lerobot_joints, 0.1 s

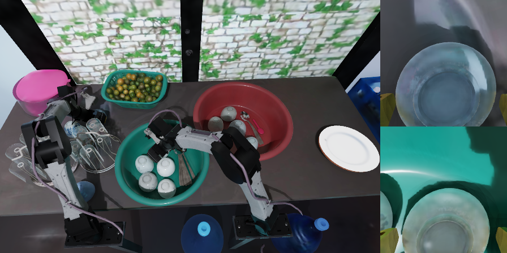R joints 49 123 88 -28 0 0, 333 75 37, 30 36 -89, 75 -66 -1, 87. L joints 17 134 107 -40 17 31, 529 419 32, 43 -16 -89, -32 -95 2, 94. Camera -125 -46 865, 57 -1 -82, -4 -100 -1
{"right_j1.pos": 48.9, "right_j2.pos": 122.7, "right_j3.pos": 87.8, "right_j4.pos": -27.7, "right_j5.pos": 0.1, "right_j6.pos": 0.1, "right_grip.pos": 93, "left_j1.pos": 16.5, "left_j2.pos": 134.1, "left_j3.pos": 106.9, "left_j4.pos": -40.4, "left_j5.pos": 16.6, "left_j6.pos": 31.4, "left_grip.pos": 100}

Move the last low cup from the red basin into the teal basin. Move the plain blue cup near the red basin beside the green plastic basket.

{"right_j1.pos": 49.0, "right_j2.pos": 117.8, "right_j3.pos": 96.1, "right_j4.pos": -37.0, "right_j5.pos": 0.1, "right_j6.pos": 0.2, "right_grip.pos": 93, "left_j1.pos": 16.6, "left_j2.pos": 129.9, "left_j3.pos": 115.9, "left_j4.pos": -49.3, "left_j5.pos": 17.0, "left_j6.pos": 31.3, "left_grip.pos": 100}
